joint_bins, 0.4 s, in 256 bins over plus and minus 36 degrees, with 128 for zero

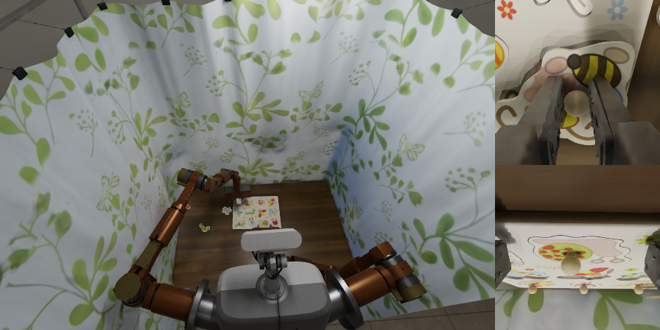R joints -65 106 -153 98 -49 -95 72, 404 -48 24, 71 -2 -71, 3 100 0, 66. L joints 155 -97 -90 -45 -8 -44 -22, 576 102 42, 0 1 -100, -8 100 1, 11. Camera -125 61 1298, 62 -2 -78, -6 -100 -2

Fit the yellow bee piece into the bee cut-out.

128 128 128 128 128 128 128 196 131 128 128 131 128 127 128 0
